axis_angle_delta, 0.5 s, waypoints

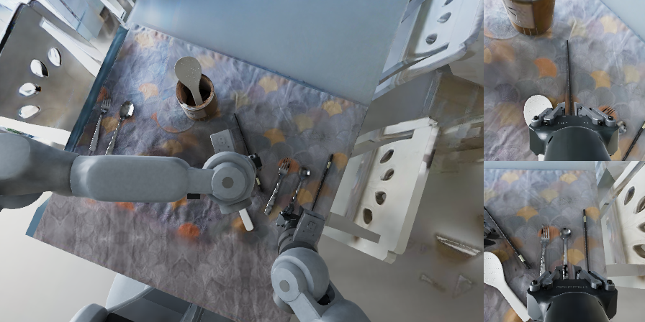R 457 -252 69, 42 0 -91, 0 -100 0, 19. L 520 -92 54, 26 -4 -96, 60 -78 20, 19. Camera 419 -117 893, 12 5 -99, 36 -93 0

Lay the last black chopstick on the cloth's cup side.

right position: 0.0 0.1 0.3; rotation: 0.90 -0.26 -0.35 0.3; gripper: 2.0
left position: 1.5 -0.2 -4.6; rotation: -0.07 -0.11 0.99 0.6; gripper: 2.0
